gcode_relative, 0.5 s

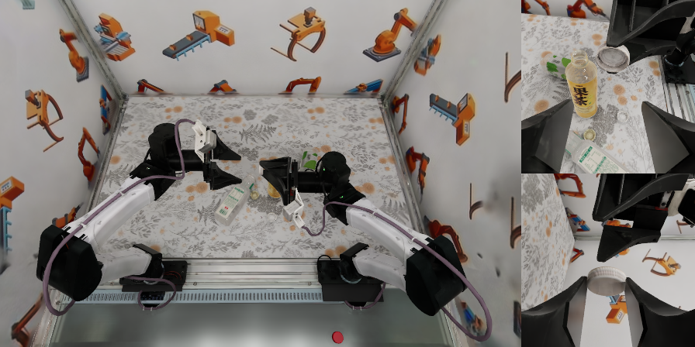R 224 -35 264, 5 100 -5, 4 5 100, 39. L 234 39 262, 7 -99 -10, -99 -8 8, 73. Camera -168 -19 944, 49 -1 -87, -1 -100 1

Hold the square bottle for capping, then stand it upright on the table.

T1 G91 G1 X13.9 Y-23.0 Z43.8 A-12.5 B6.6 C-15.6 S33.5
T2 G91 G1 X-0.2 Y9.0 Z-25.3 A16.4 B7.1 C10.4 S80.9
